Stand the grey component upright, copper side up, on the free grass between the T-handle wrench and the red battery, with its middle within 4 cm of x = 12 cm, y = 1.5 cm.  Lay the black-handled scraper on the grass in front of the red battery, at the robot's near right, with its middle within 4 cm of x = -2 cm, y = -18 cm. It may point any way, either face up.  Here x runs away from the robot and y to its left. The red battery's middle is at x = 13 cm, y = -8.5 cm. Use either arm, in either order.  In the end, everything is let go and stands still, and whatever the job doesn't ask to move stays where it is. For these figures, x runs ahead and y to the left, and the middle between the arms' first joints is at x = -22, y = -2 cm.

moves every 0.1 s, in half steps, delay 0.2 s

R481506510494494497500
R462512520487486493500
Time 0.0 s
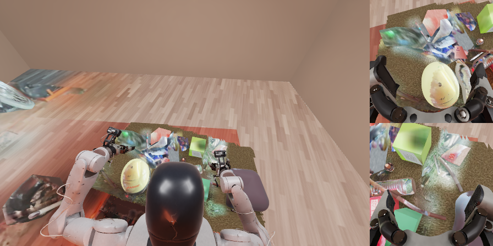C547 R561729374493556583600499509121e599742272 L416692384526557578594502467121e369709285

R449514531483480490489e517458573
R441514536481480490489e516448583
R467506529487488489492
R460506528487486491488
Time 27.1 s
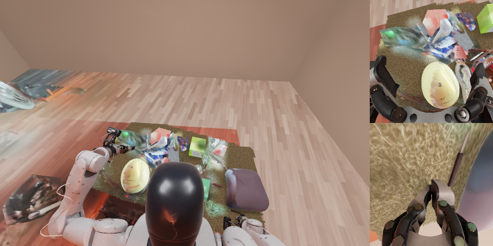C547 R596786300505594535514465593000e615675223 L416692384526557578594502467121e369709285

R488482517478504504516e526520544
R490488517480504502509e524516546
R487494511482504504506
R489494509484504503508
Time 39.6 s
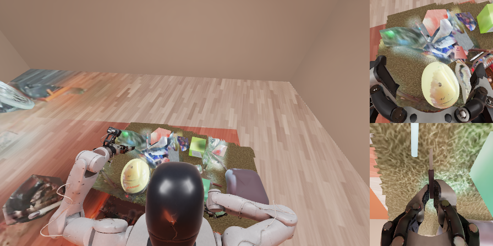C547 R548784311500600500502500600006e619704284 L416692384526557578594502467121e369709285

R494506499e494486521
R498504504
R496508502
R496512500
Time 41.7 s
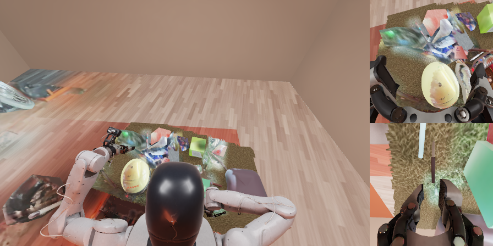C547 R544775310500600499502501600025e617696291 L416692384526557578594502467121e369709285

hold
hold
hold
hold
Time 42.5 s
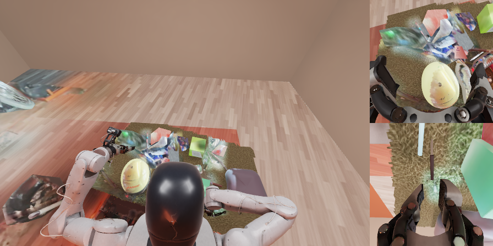C547 R544773311500600500502500600025e617695291 L416692384526557578594502467121e369709285

hold
hold
hold
hold
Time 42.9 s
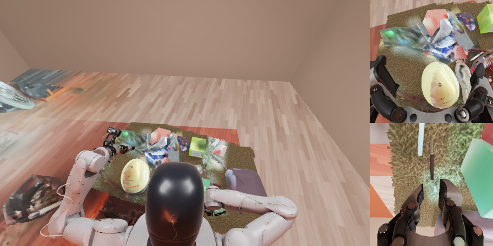C547 R544773311500600500502500600025e617695291 L416692384526557578594502467121e369709285

done
